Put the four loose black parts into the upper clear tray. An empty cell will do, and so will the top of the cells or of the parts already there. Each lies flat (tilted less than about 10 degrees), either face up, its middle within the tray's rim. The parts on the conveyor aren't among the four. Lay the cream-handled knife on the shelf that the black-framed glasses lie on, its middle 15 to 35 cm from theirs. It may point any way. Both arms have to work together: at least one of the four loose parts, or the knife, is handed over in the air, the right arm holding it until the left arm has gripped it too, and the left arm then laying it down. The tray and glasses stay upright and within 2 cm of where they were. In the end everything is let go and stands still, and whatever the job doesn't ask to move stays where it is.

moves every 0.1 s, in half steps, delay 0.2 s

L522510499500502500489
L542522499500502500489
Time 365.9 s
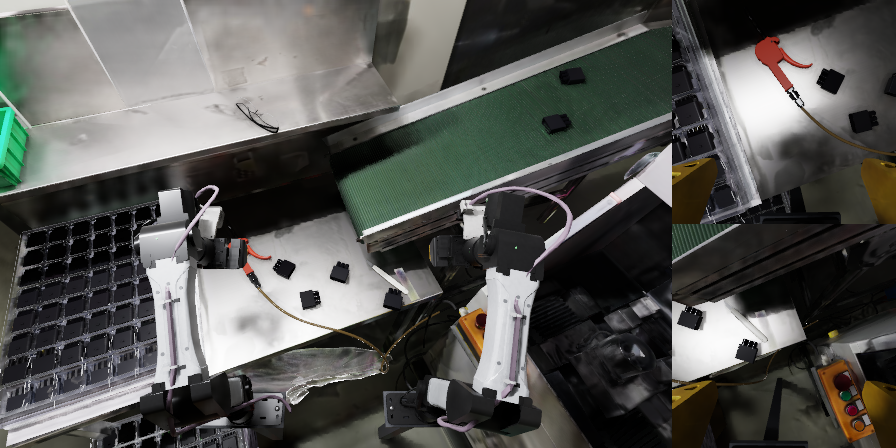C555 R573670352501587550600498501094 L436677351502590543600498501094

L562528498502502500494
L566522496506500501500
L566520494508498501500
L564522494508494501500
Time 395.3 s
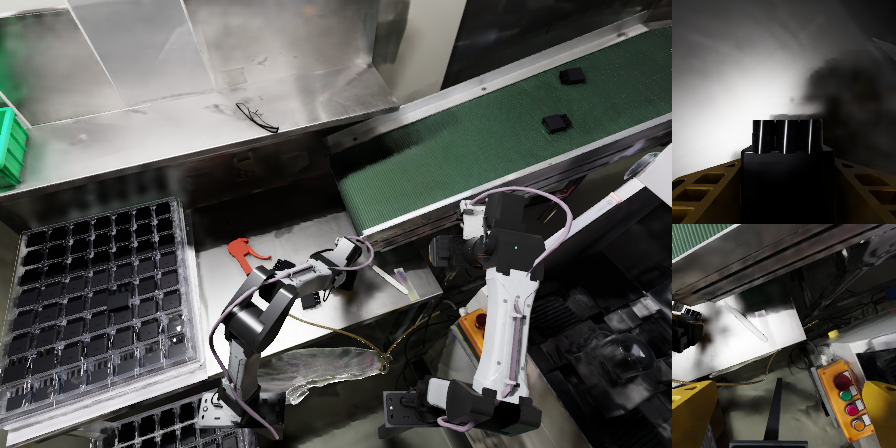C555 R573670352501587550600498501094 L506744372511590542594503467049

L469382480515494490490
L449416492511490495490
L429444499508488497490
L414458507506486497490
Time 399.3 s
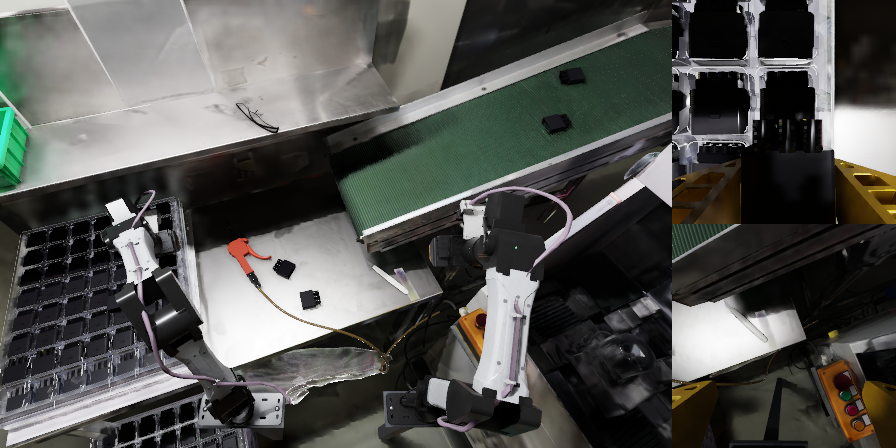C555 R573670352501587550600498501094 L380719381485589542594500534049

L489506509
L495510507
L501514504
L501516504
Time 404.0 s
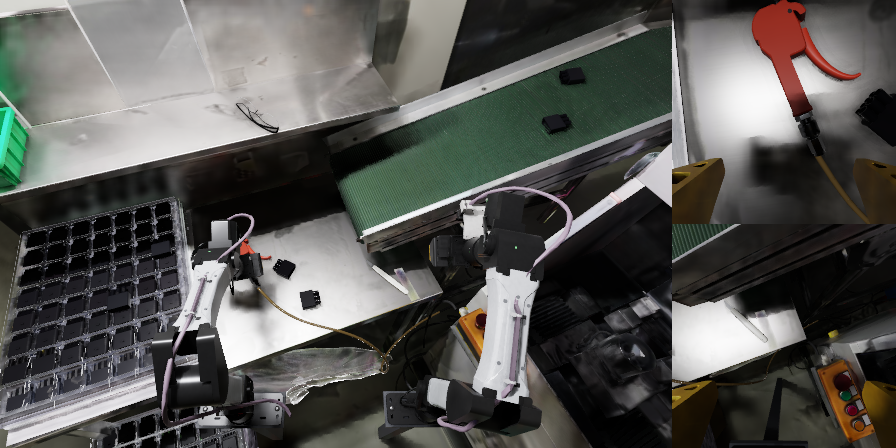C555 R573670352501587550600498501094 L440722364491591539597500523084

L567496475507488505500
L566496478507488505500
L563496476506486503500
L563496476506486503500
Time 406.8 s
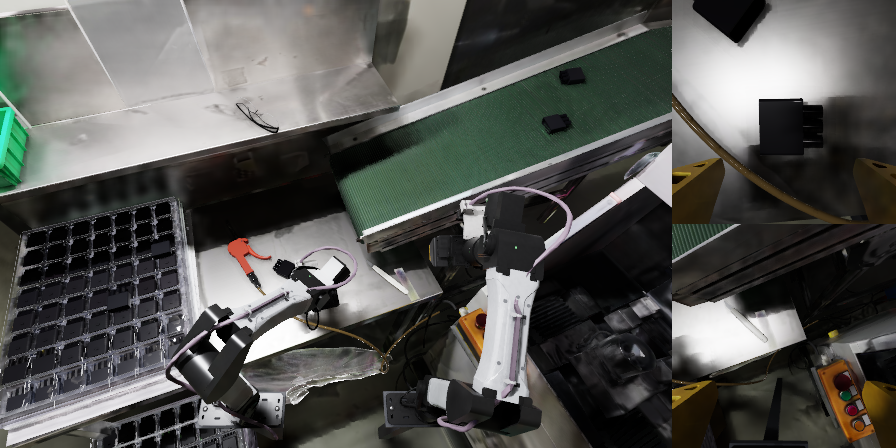C555 R573670352501587550600498501094 L487732349488592538597503524084

L501490504
L500494500
L500496500
hold
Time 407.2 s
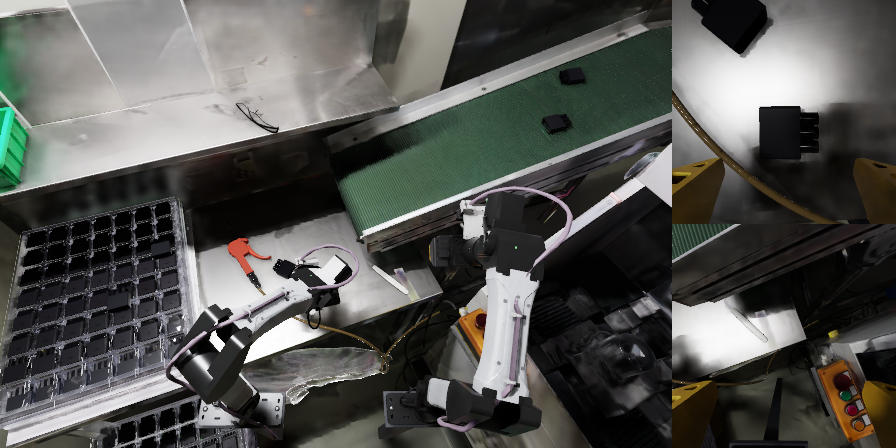C555 R573670352501587550600498501094 L487730350486591540597504525084

hold
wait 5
L501518504
L501540508
L497556510
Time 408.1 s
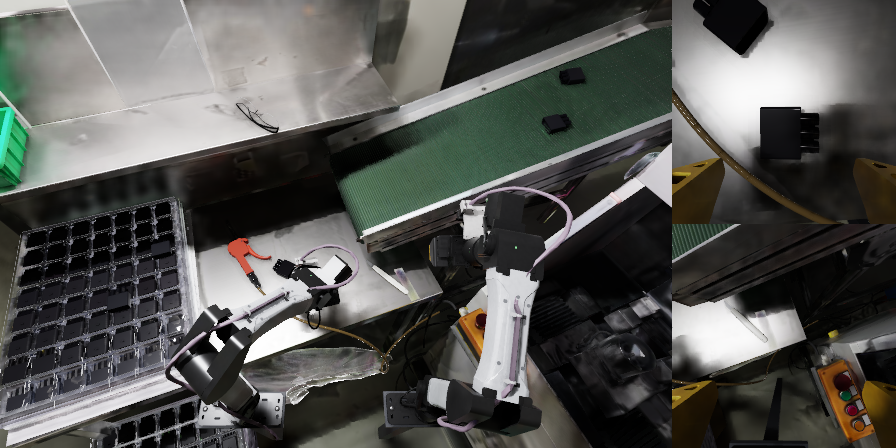C555 R573670352501587550600498501094 L487730351487590540597503525084

L486574500491500505500
L479580493487500510500
L477572493487502510500
L477564493487502508500
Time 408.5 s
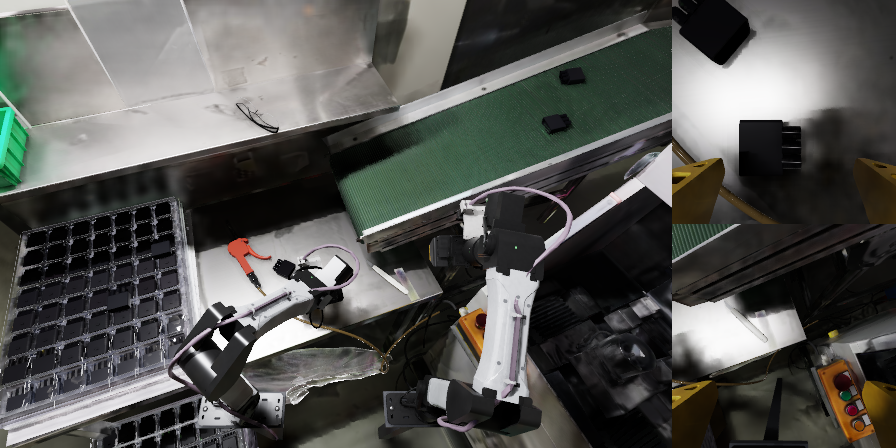C555 R573670352501587550600498501094 L490734354490589545597498525084

L479558493489502507500
L480558488487502508500
L480558486487502508500
L480558488487502508500
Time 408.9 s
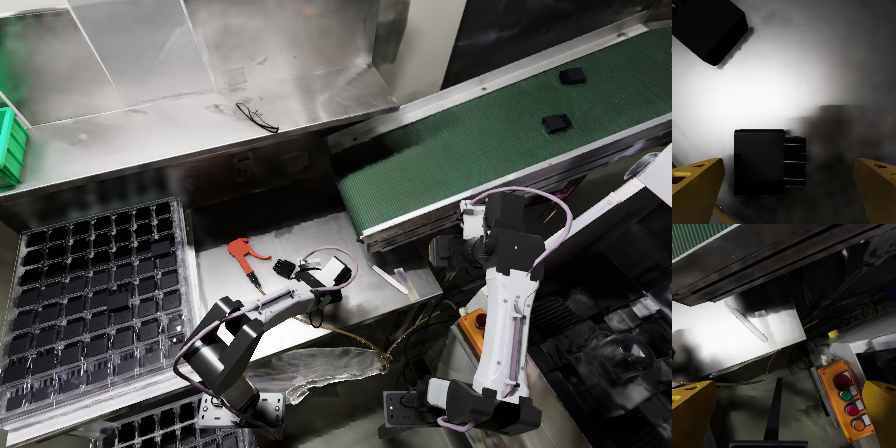C555 R573670352501587550600498501094 L489737355490589545597498525084

L480556488487502506500
L480552486487502506500
L480546482487502506500
L482544482489502505500
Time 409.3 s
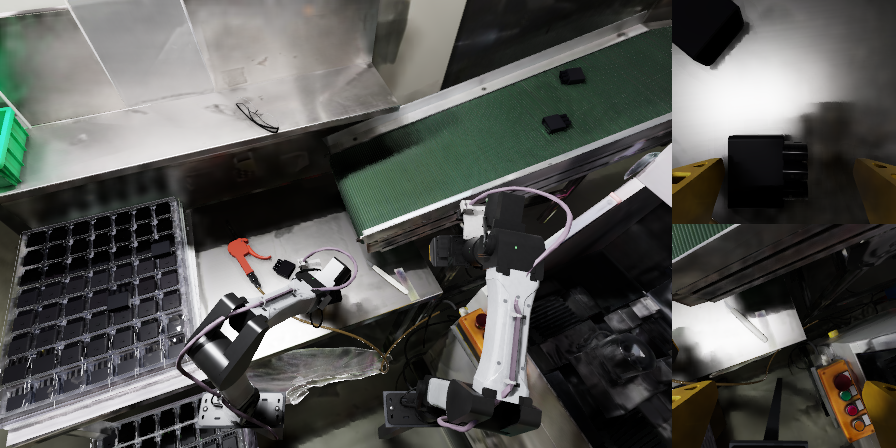C555 R573670352501587550600498501094 L489740356490589545597499525084

L482542482489500505500
L482540482489500507500
L482540482489500507500
L486532486491500505500
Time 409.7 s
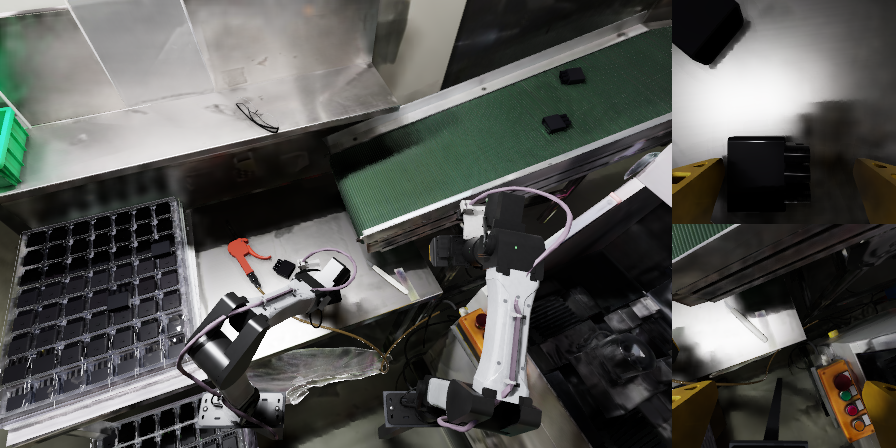C555 R573670352501587550600498501094 L488741356489589544597499525084

L491518493494500503500
L498506498
hold
hold
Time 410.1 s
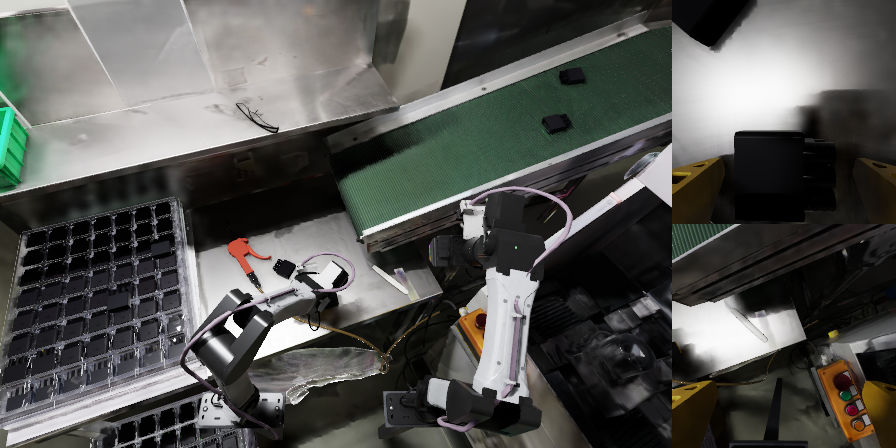C555 R573670352501587550600498501094 L486745354487591540597503525084

hold
L500502500500500500460
L500502500500500500460
L500500498500500500460
L500500498500500500460
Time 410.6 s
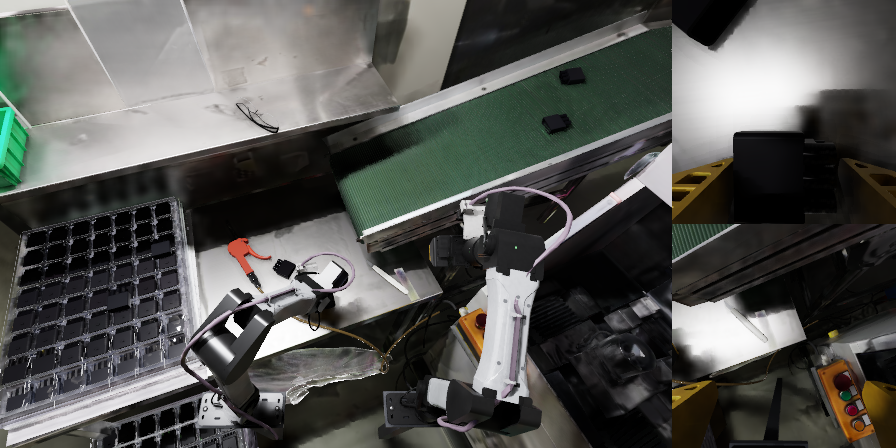C555 R573670352501587550600498501094 L486745354487591540597503525053

L500500500500500500460
L500500500500500500460
L503476490
L505452479
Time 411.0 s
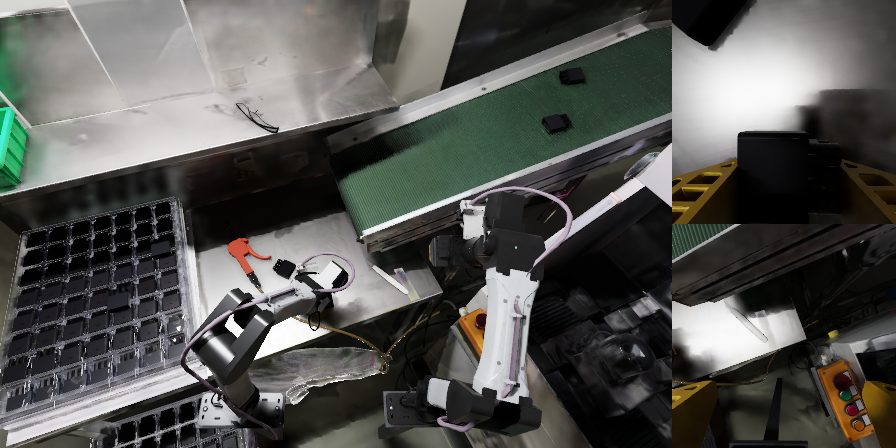C555 R573670352501587550600498501094 L486745354487591540597503525053

L510412466
L522376467507500493490
L517364492516498486490
L501374506518496484490
L467408512515494488490
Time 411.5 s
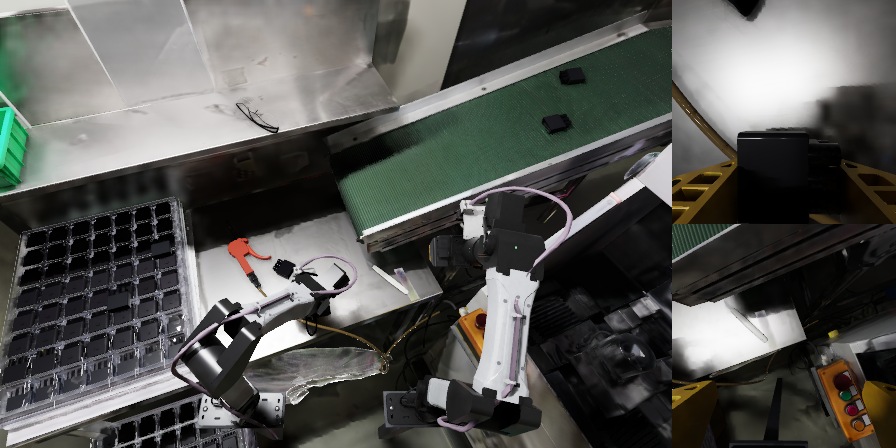C555 R573670352501587550600498501094 L484734346484592535597509523053

L446432519511496493490
L432448523509498493490
L426460518508502497490
L423472510
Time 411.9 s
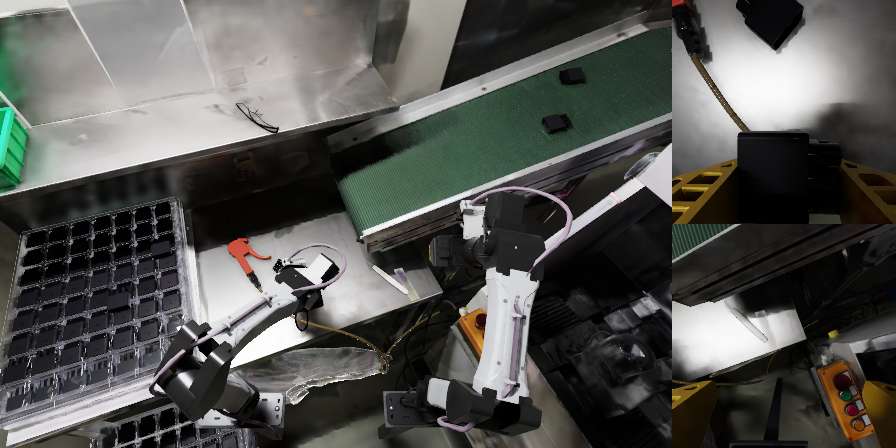C555 R573670352501587550600498501094 L476724348485591538596504528053

L425476510502506500490
L425474514504508498490
L427472515504508498490
L427472513504510498490
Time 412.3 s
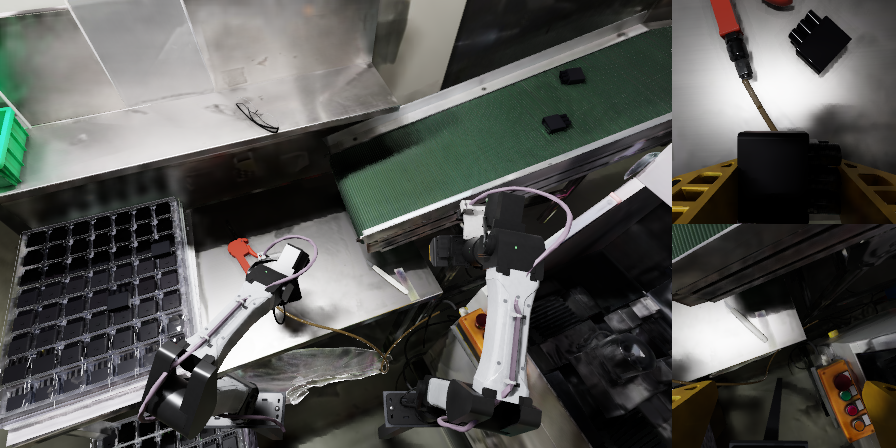C555 R573670352501587550600498501094 L462722350484592537595504531053

L429474515506510497490
L431474515506510497490
L432472517506510499490
L432470517506510499490
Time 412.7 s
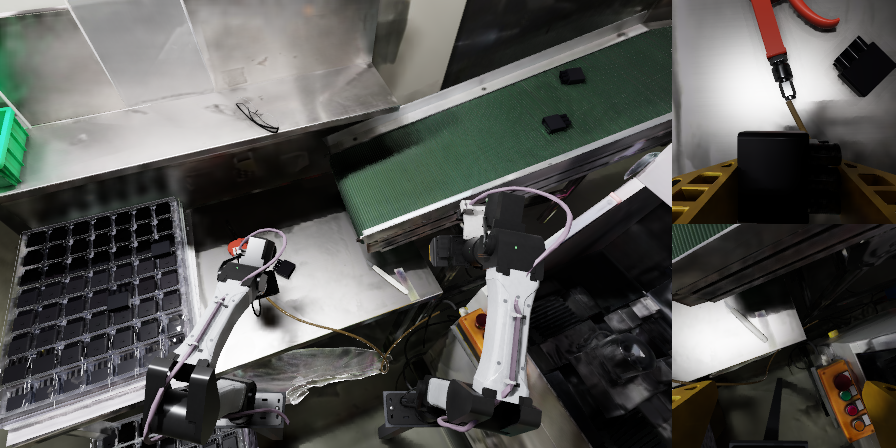C555 R573670352501587550600498501094 L447721352484592536594503533053

L430466523508510499490
L431462529510510499490
L430458537512510498490
L430458537512512498490
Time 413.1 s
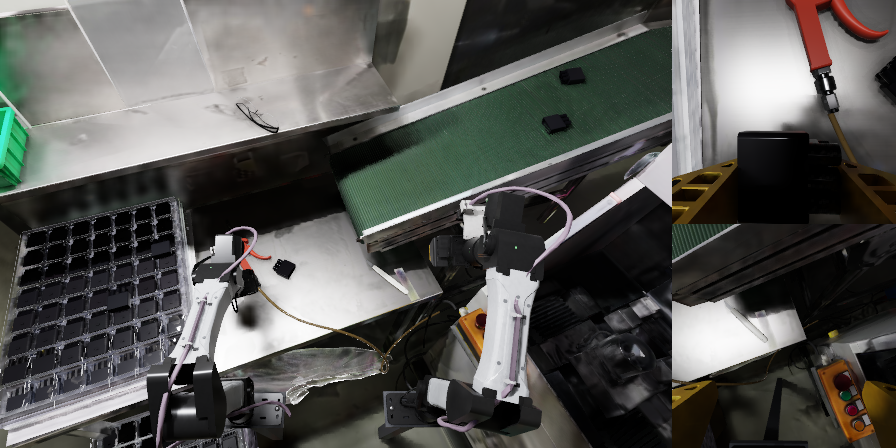C555 R573670352501587550600498501094 L434720352484593533594503534053

L428460537510510499490
L428460537510510501490
L426460538510510501490
L424460536510510501490
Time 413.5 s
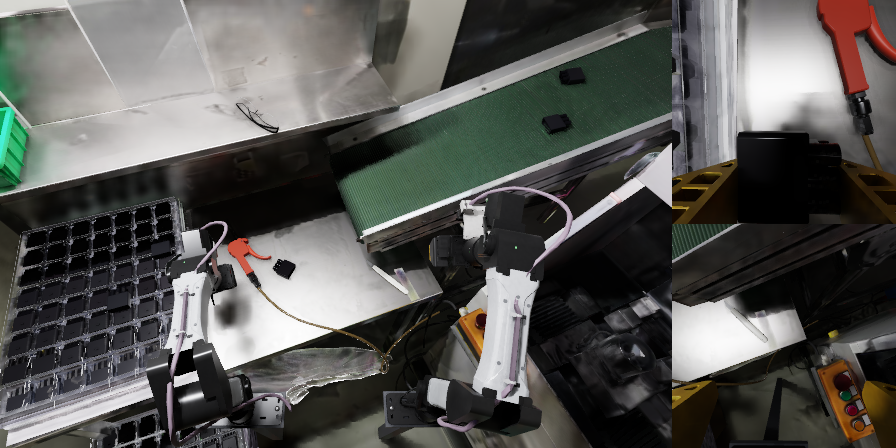C555 R573670352501587550600498501094 L420719355485593533594502535053

L424458534510508503490
L423460532510508501490
L423460532508508501490
L423464532508508501490
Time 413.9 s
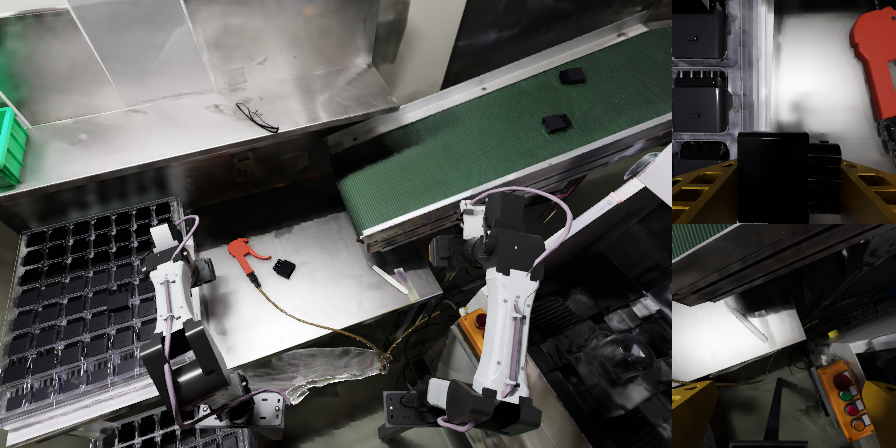C555 R573670352501587550600498501094 L407717358485593535594502535053

L423466532508508501490
L425476530508506501490
L433484527508506501490
L453486524508506501490
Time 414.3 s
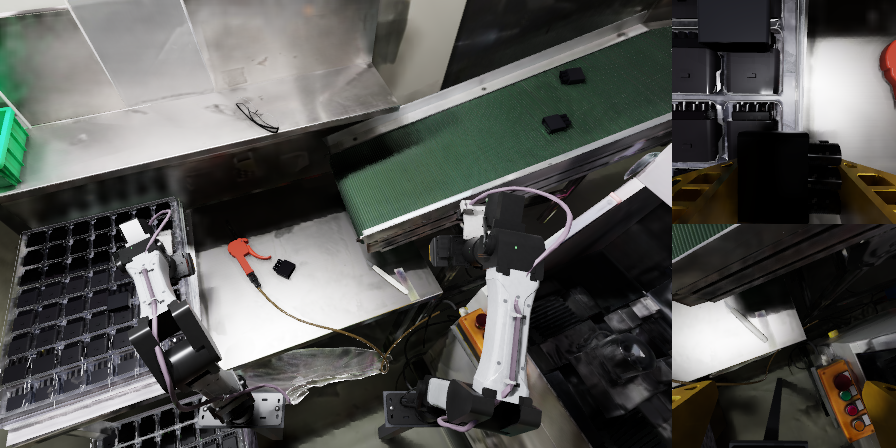C555 R573670352501587550600498501094 L393716361486593535594501535053

L467494522508506503490
L475496523510506503490
L479500523510504503490
L484504516508502501490
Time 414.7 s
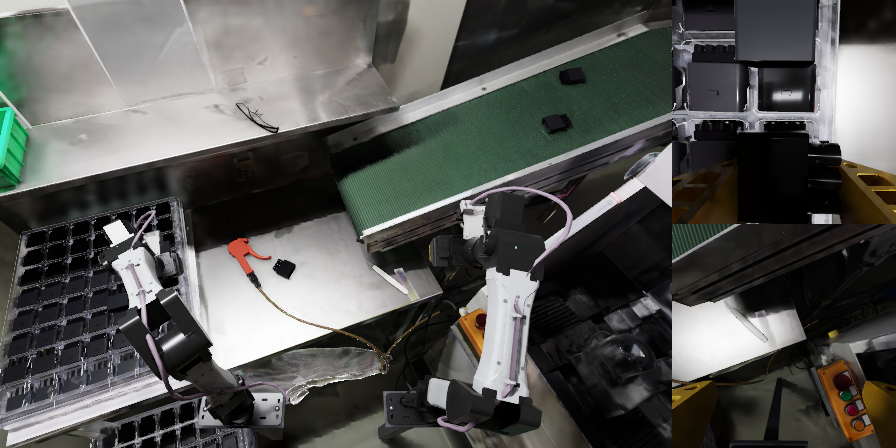C555 R573670352501587550600498501094 L386719362486593535594501534053

L490502513506502501490
L497506508
L501512506
L502516504
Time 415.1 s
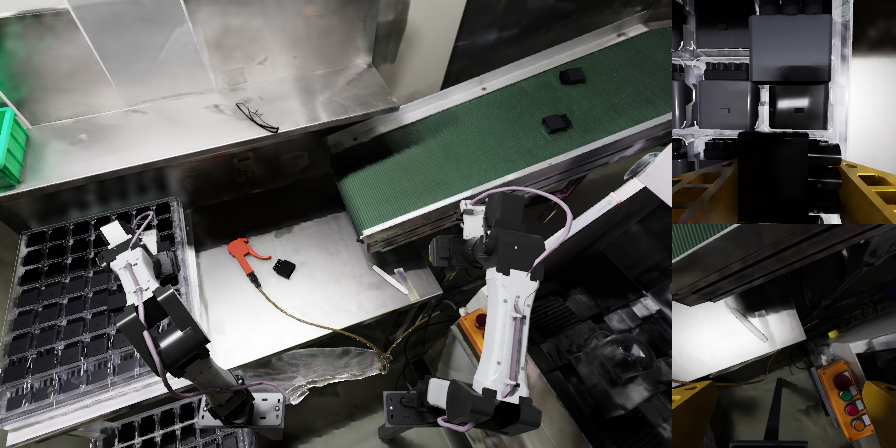C555 R573670352501587550600498501094 L384720364485592537594502534053

L502516504
L502512504
L501506504
L502502504
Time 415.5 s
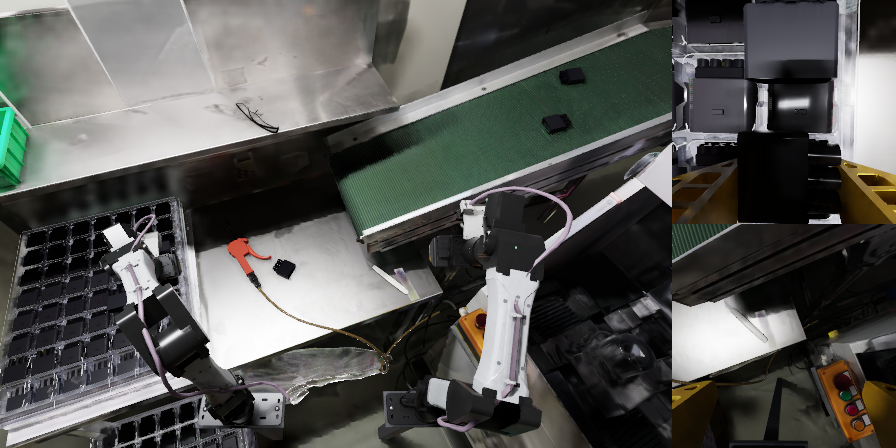C555 R573670352501587550600498501094 L384723364485592537594502534053

L502502504
hold
hold
hold
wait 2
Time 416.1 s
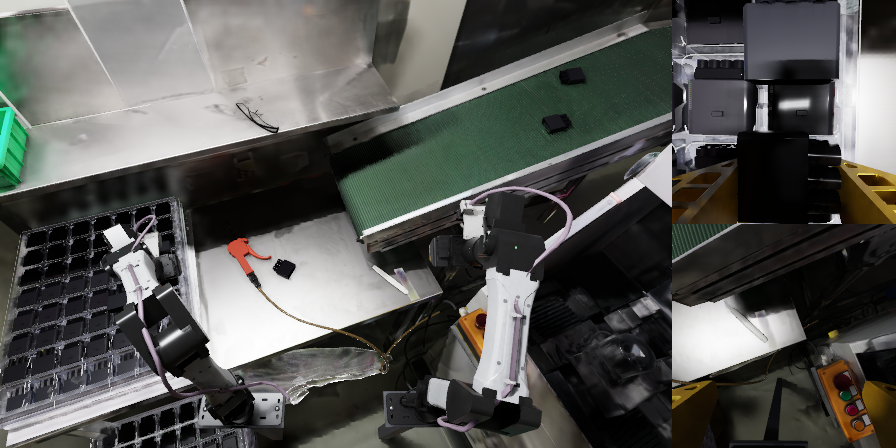C555 R573670352501587550600498501094 L384723364485591538594502534053

hold
hold
L502500502500502498530
L502500500500500498530
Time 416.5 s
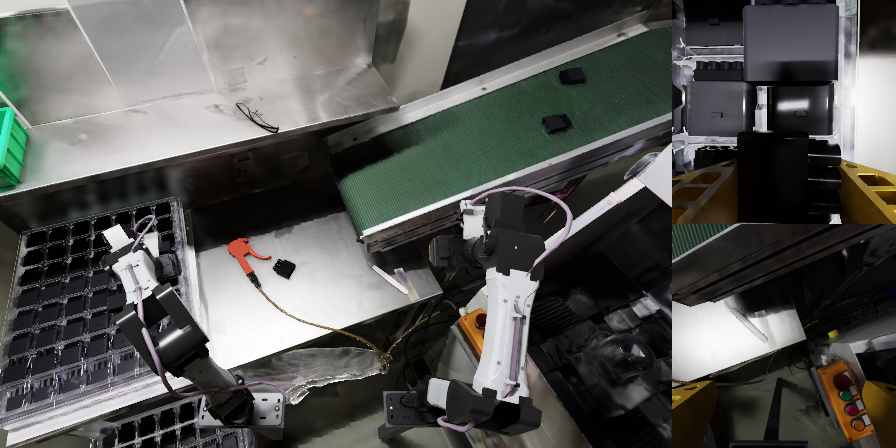C555 R573670352501587550600498501094 L384723364485591538594501533053

L502500500500500498524
L500494500
L498492498
L498492498
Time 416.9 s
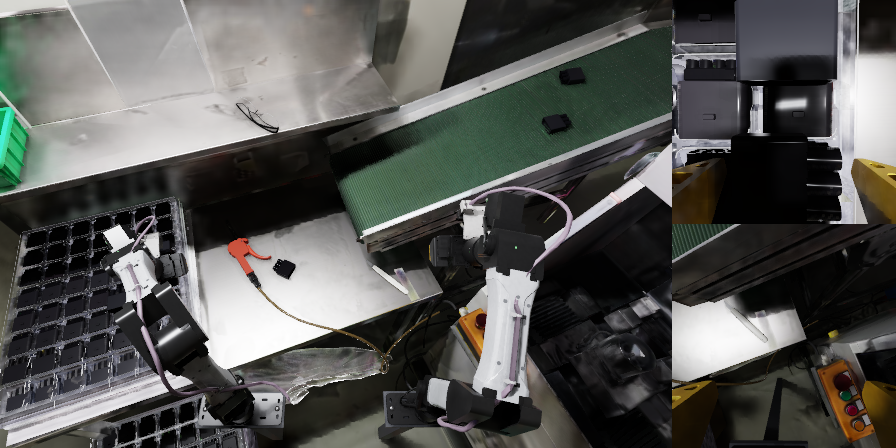C555 R573670352501587550600498501094 L384724364487592538594500533081

L498492498
L498466498
L498440496
L498408502505498505500
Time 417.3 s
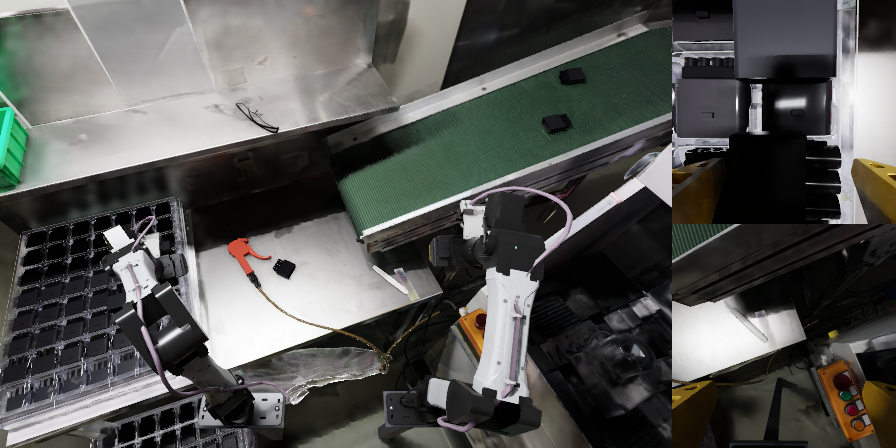C555 R573670352501587550600498501094 L385725363489593536594499533081

L499390510509498509500
L524408515511490511500
L547430520512484513500
L569460519509478511500
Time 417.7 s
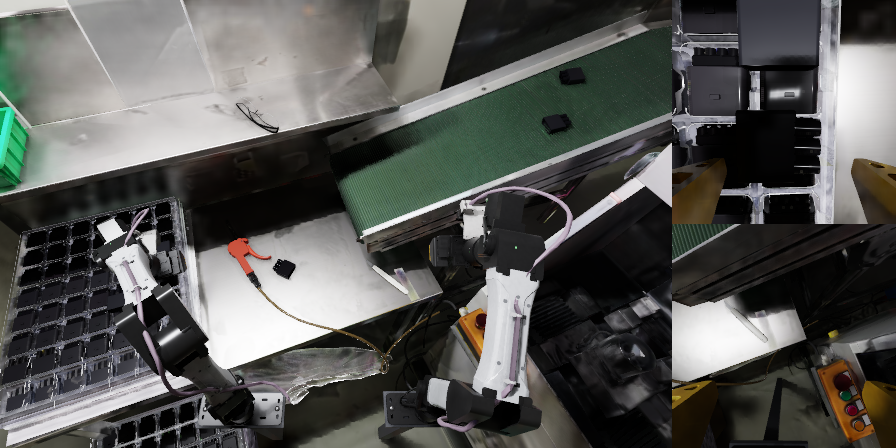C555 R573670352501587550600498501094 L388714363489593535594498534081

L576490512505472507500
L573508507501468504500
L569510507501464504500
L567506508503464506500
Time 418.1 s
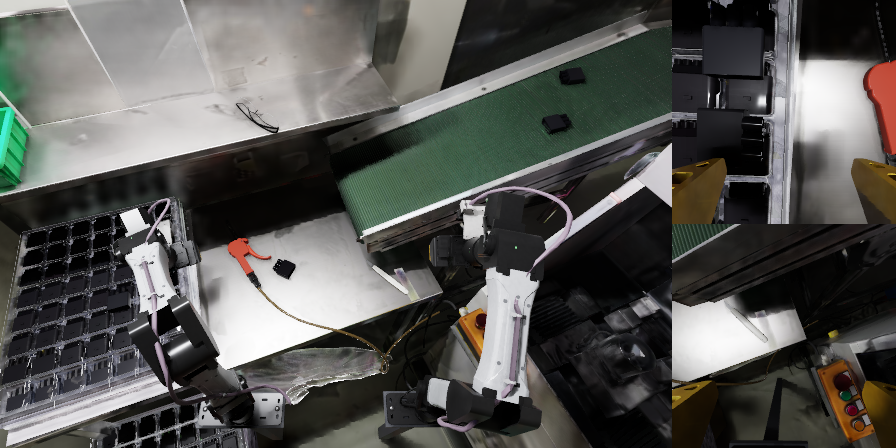C555 R573670352501587550600498501094 L400713366486592536592498540081

L567504508505464507500
L565504506505462507500
L566504508505462507500
L564504508505462509500
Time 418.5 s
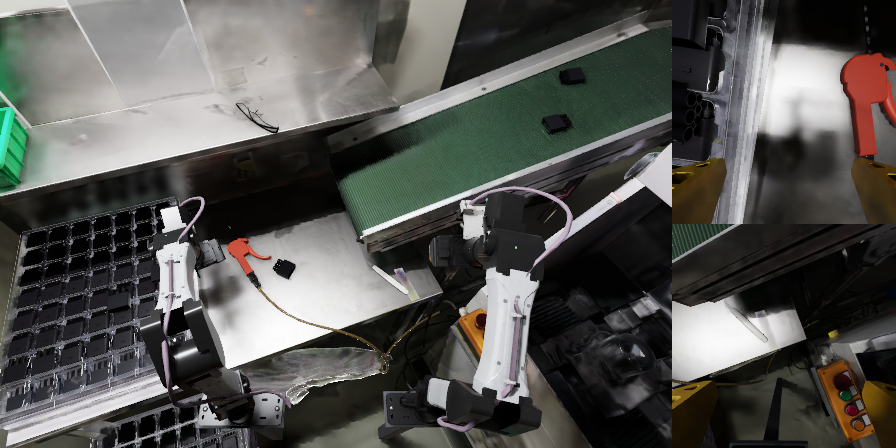C555 R573670352501587550600498501094 L414717368482593532587500550081

L562504510507462509500
L562508508507460509500
L562512508505460507500
L562520508503460508500
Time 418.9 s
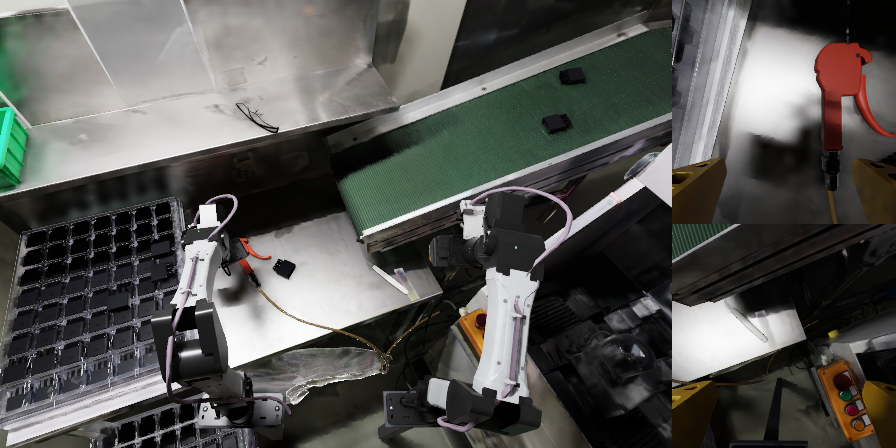C555 R573670352501587550600498501094 L427719370477592530580501560081

L562526508501462508500
L562520514503462508500
L563510520507462509500
L564504526511462509500
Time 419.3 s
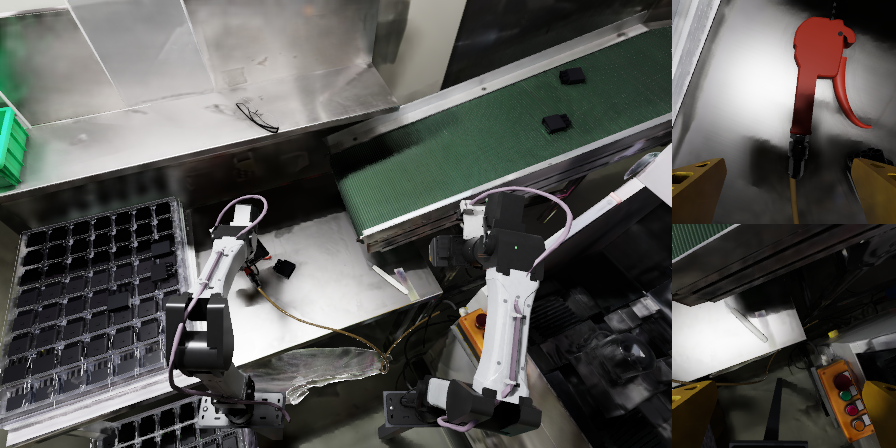C555 R573670352501587550600498501094 L440724370472593524572504570081

L564504528511464509500
L566506528511464509500
L564506526511464509500
L543500523513472506500
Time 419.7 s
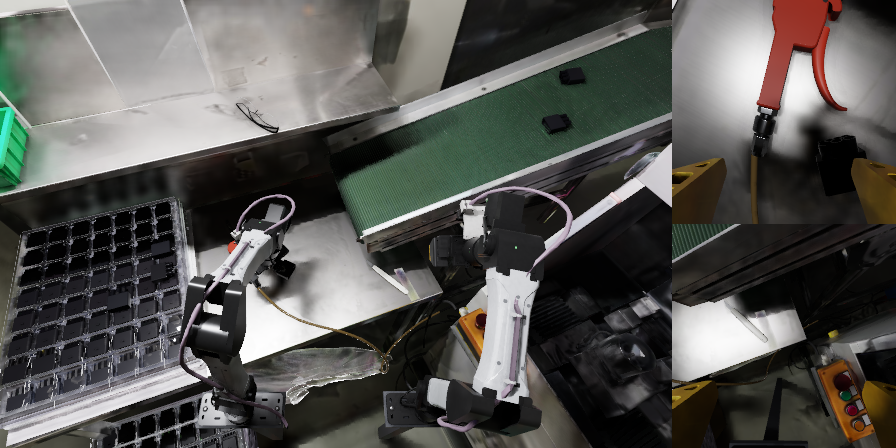C555 R573670352501587550600498501094 L453727373468593519562505578081

L535498522513474506500
L533496520511478507500
L537498522511480509500
L533500518509484509500
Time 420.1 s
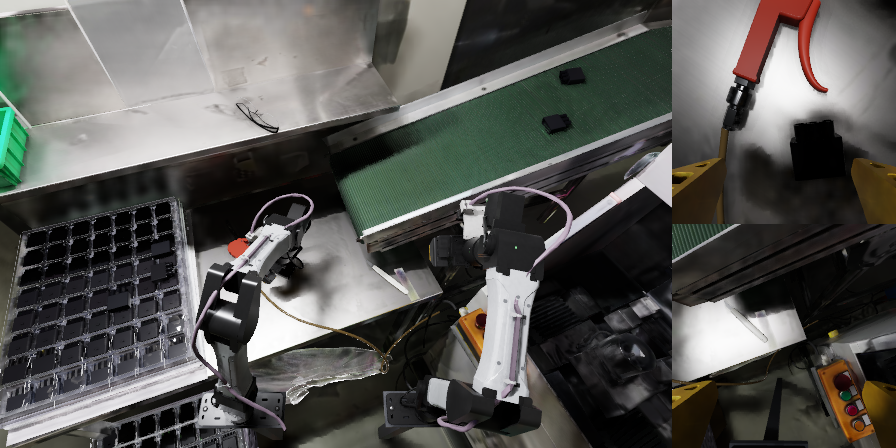C555 R573670352501587550600498501094 L461729374466592516553505585081

L525498519511486509500
L518496518511488507500
L516494516509490507500
L516494514507490507500
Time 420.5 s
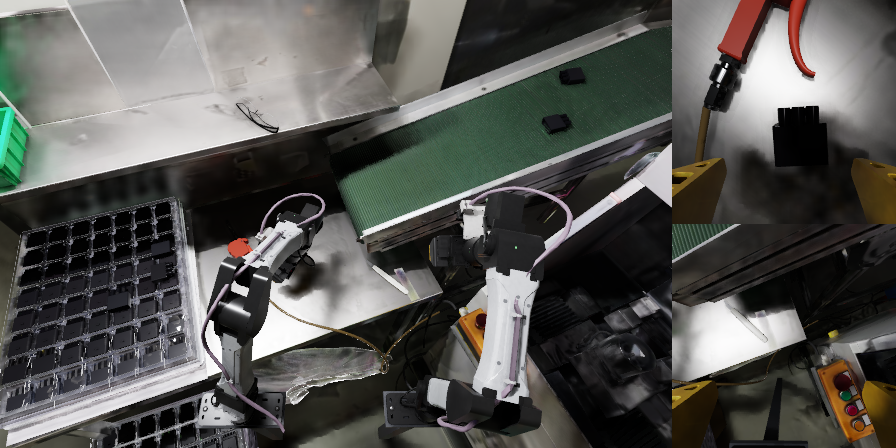C555 R573670352501587550600498501094 L466731375464592515548504588081

L518496514507492507500
L518498514507492507500
L514496512507494507500
L508494513509496507500
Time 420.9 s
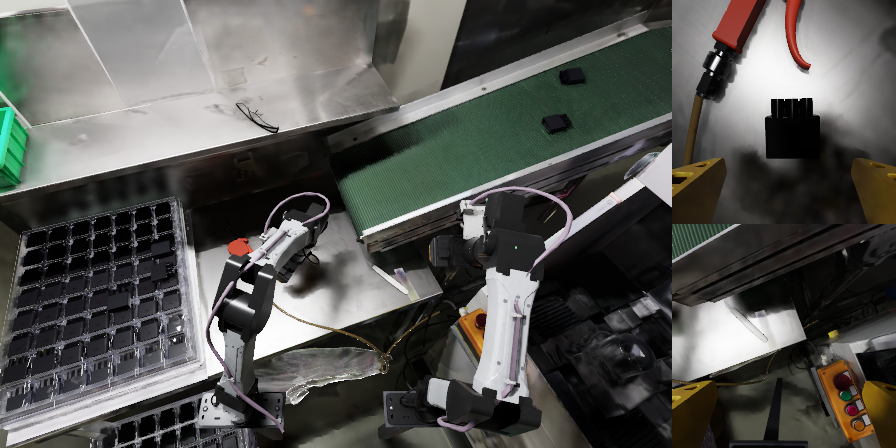C555 R573670352501587550600498501094 L469731376464592514544504590081

L503492512507496509500
L502492512507498509500
L502492512507498509500
L502492512507500507500
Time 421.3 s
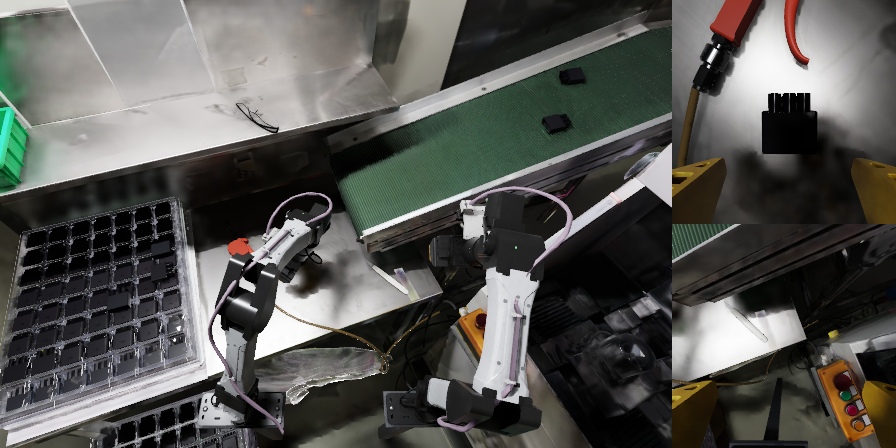C555 R573670352501587550600498501094 L470731376463592513543504590081

L501494510507500505500
L499496506504500503500
L499498504
hold
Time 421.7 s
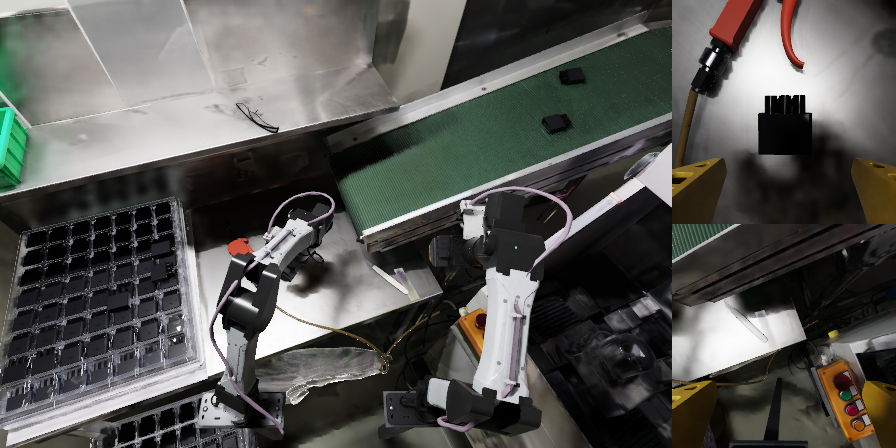C555 R573670352501587550600498501094 L470731377461591515543503590081

hold
hold
hold
L496522501
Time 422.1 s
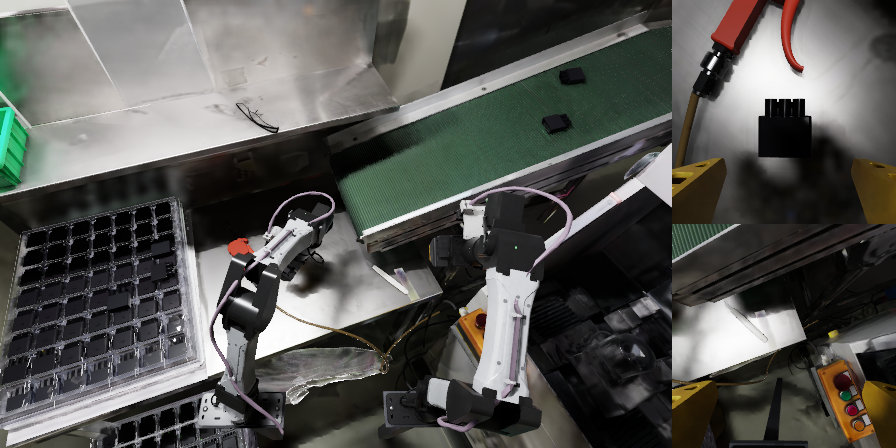C555 R573670352501587550600498501094 L469730377460590516542503590081

L490542499
L487542494
L480550482490502503500
L478550489492502503500
L476550489492502503500
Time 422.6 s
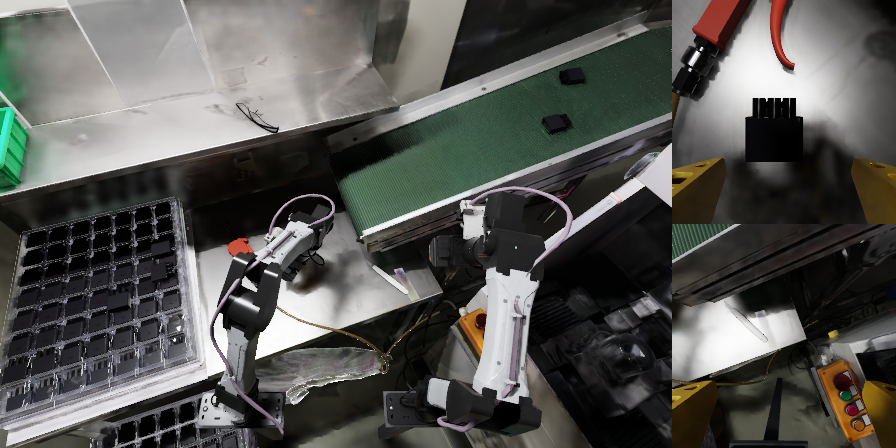C555 R573670352501587550600498501094 L470734379461590519543499590081

L472548485490502503500
L472542485490502503500
L474536487490502503500
L476534487490502503500
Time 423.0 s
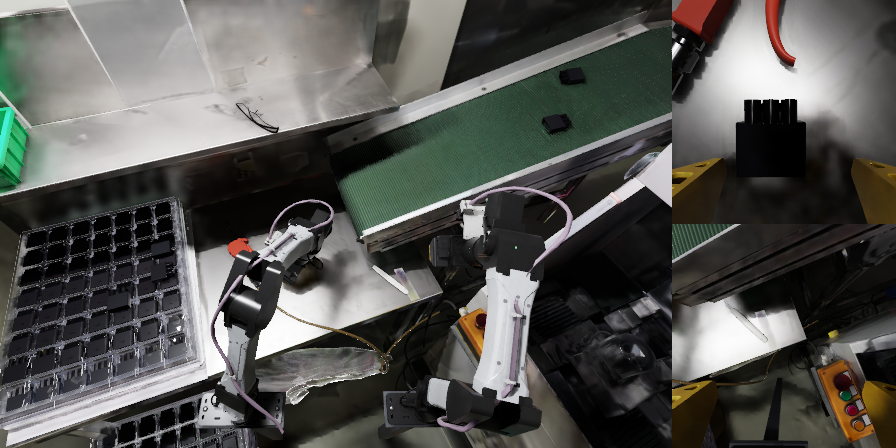C555 R573670352501587550600498501094 L469740379461590519543499590081

L476534487492502503500
L476534487492500503500
L476530487492500503500
L478526487492500503500
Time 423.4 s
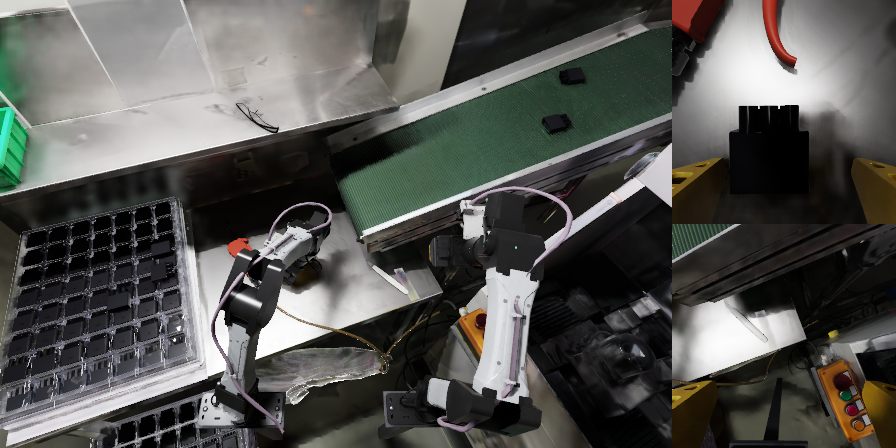C555 R573670352501587550600498501094 L468743380461590519543499590081

L480520484492500503500
L480518484492500503500
L482516484492502503500
L482516484492502503500
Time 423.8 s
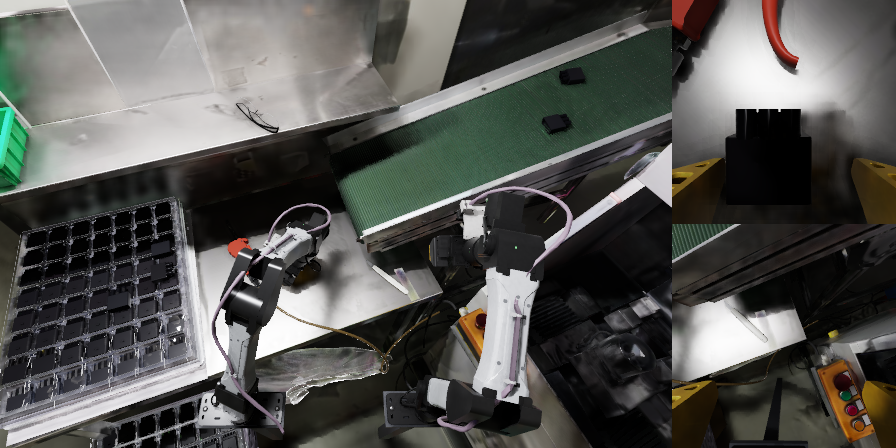C555 R573670352501587550600498501094 L468744380461590519543500590081

L484512488494500503500
L491506495
L498502498
hold
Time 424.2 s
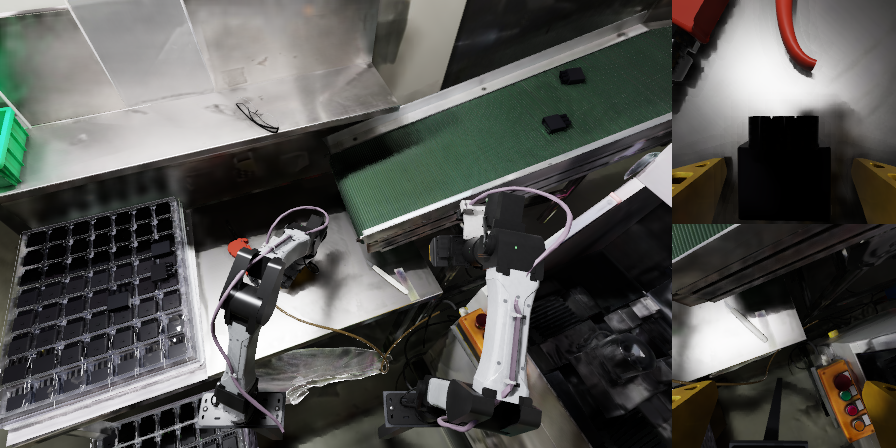C555 R573670352501587550600498501094 L466745378460590516543503590081

hold
R495524505498492500460 L500502498500500500460
R487548510496484501460 L500502498500500500460
R479572511494474501462 L509476495500500500460
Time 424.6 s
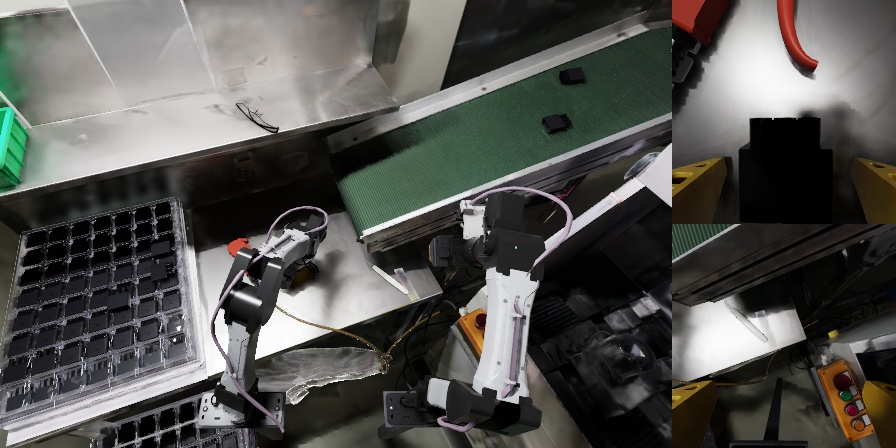C555 R573672353501587549600498502065 L466746378460590516543503590056

R475578509494468501481 L519450492500500500460
R473568507494468501491 L529422490502500498460
R472558506496470501500 L543398503509500495460
R472552506498470500500 L551382508517500492490
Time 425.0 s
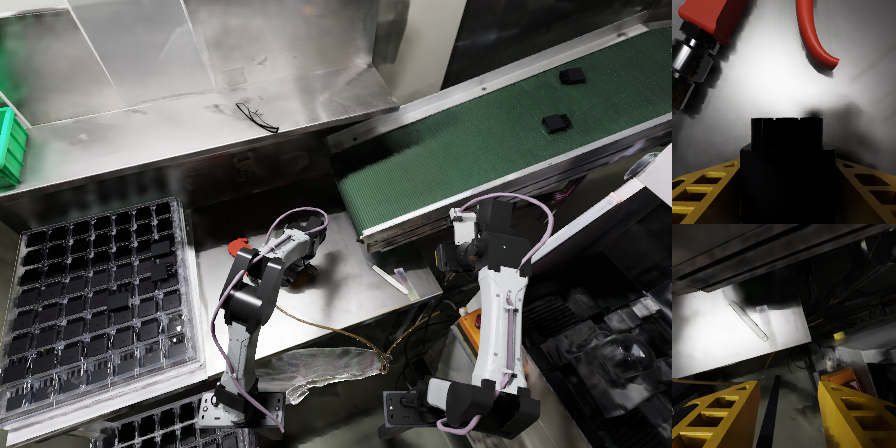C555 R572684355496589545599498512037 L465744374457590510543511590049

R471564508496468501500 L529378502521504489490
R469572510496464501500 L503380494521510489490
R467580510494462501500 L470400486517516490490
R465586510492462499500 L446426475509522495490
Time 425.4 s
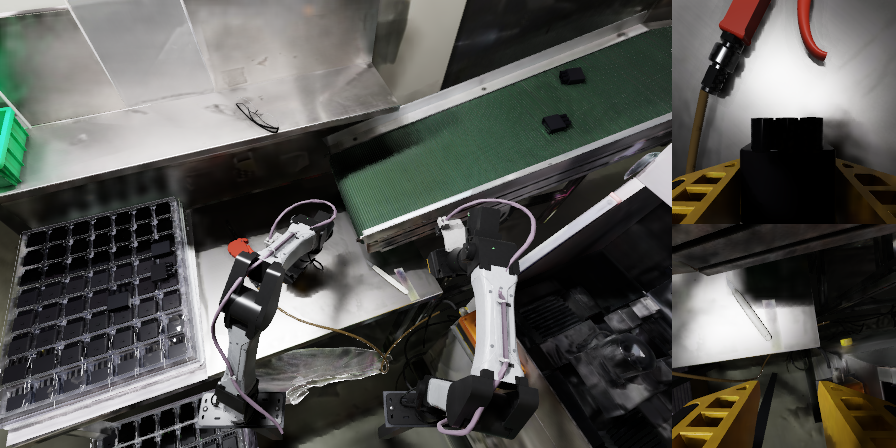C555 R569694357491590543597498525037 L468731373458590513546508589049

R465590512490462499500 L425452467504524498490
R467592510490462499500 L426462471504526498490
R469592510490462499500 L427462469503530496490
R467590508490462499500 L430462471503532496490
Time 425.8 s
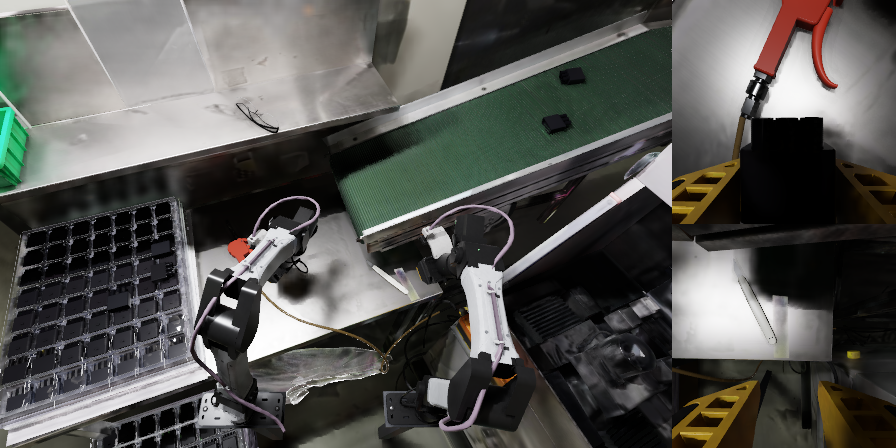C555 R565707360485591538591498541037 L457725368460590519553506585049

R467590508490462499500 L432462470503534496490
R467590508490462499500 L434466470501534494490
R467592506490462499500 L436466470501536494490
R467592506492462499500 L438468472503536494490
